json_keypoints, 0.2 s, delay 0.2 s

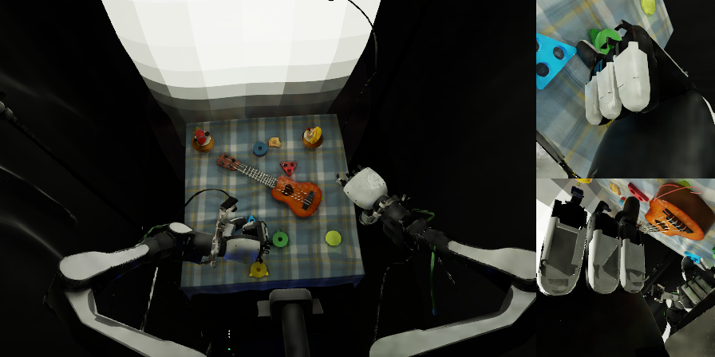R 403 -220 67, 2 42 -91, -87 -44 -22, 93, tips 37 135 71, 40 13 87, 26 79 3, 39 82 -12, 57 74 -22. L 349 63 32, 54 -25 -80, -46 -89 -3, 45, tips 22 -107 82, 23 -40 88, 19 -76 14, 35 -76 4, 52 -75 -7. Camera 71 33 1095, 37 -2 -93, -6 -100 -1
{"right": {"points": [400.9, -269.8, 176.4, 452.3, -194.9, 79.7, 353.9, -244.5, 55.0], "thumb": [36.5, 135.3, 71.0], "index": [39.6, 13.4, 87.2], "middle": [25.9, 79.4, 3.4], "ring": [39.2, 82.0, -12.1], "little": [56.6, 73.7, -21.7]}, "left": {"points": [284.6, 93.6, 128.6, 334.2, 34.4, 31.2, 364.1, 92.0, 33.1], "thumb": [22.1, -107.0, 81.8], "index": [23.1, -40.1, 88.0], "middle": [18.7, -76.0, 14.2], "ring": [35.1, -75.5, 3.6], "little": [51.8, -75.0, -7.0]}}

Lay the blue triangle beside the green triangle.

{"right": {"points": [400.9, -269.8, 176.4, 452.4, -194.9, 79.8, 353.9, -244.5, 55.0]}, "left": {"points": [275.6, 92.8, 128.3, 325.1, 34.8, 31.1, 353.8, 86.5, 32.7], "thumb": [22.0, -107.5, 81.9], "index": [23.0, -39.3, 88.2]}}
